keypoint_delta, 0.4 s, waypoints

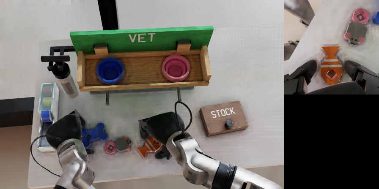R 25 763 223, -29 94 -20, -57 0 82, 49, tips -14 53 130, -15 111 127, -47 42 59. L -148 761 246, 31 94 12, -35 -1 94, 68, tips 13 44 126, 13 123 134, 45 42 55. Camera 776, 0 90 44, 100 0 0

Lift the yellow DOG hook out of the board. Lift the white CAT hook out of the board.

R505475502508505505501502511t500501500i500499500m500500500 L499475495492499508489505497t500501500
